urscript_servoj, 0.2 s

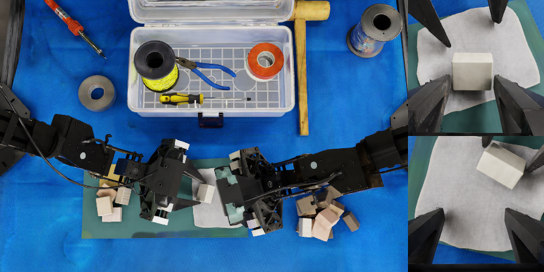R joints 17 14 34 6 9 -6, -125 -43 20, -16 52 -84, 96 29 -1, 52. L joints -14 17 43 0 -23 0, -112 22 29, -20 -78 -60, -97 24 1, 33. Camera -159 6 785, 20 1 -98, 1 -100 -1
servoj([0.2917, 0.2443, 0.5974, 0.1131, 0.1536, -0.1102]) # right
rq_move(46) # right
servoj([-0.2489, 0.2892, 0.7547, -0.0045, -0.4009, -0.0074]) # left
rq_move(122) # left

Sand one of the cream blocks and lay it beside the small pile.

servoj([0.2899, 0.2526, 0.5990, 0.1036, 0.1678, -0.0958]) # right
rq_move(39) # right
servoj([-0.2152, 0.2831, 0.7792, -0.0053, -0.4010, -0.0013]) # left
rq_move(255) # left
